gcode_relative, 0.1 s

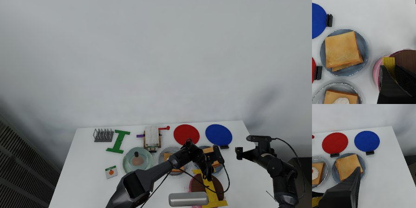R 262 -364 266, 70 -9 -70, -11 -99 1, 99. L 227 -198 165, 2 -50 -87, -100 -5 1, 19. Camera -101 59 959, 70 -2 -71, -5 -100 -2

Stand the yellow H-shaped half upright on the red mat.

T1 G91 G1 X0.0 Y0.0 Z0.0 A0.0 B0.0 C0.0 S99.8
T2 G91 G1 X0.0 Y0.0 Z0.0 A0.0 B0.0 C0.0 S0.0
